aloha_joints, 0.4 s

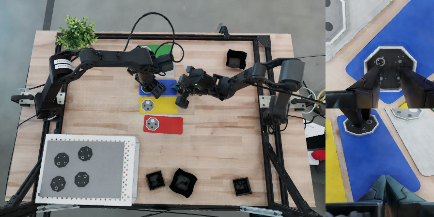R joints -17 111 36 36 0 1, 124 -53 12, 24 76 -61, 95 -30 0, 0. L joints 18 129 95 -58 0 -29, 126 64 18, 0 0 -100, -69 -73 0, 21. Camera -216 -15 938, 25 1 -97, 2 -100 -1
[0.307, 2.246, 1.659, -1.006, -0.001, -0.506, 0.27, -0.296, 1.931, 0.635, 0.634, 0.007, 0.009, 0.00]

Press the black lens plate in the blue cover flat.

[0.306, 2.246, 1.658, -1.004, -0.001, -0.505, 0.00, -0.296, 1.931, 0.635, 0.634, 0.007, 0.009, 0.00]
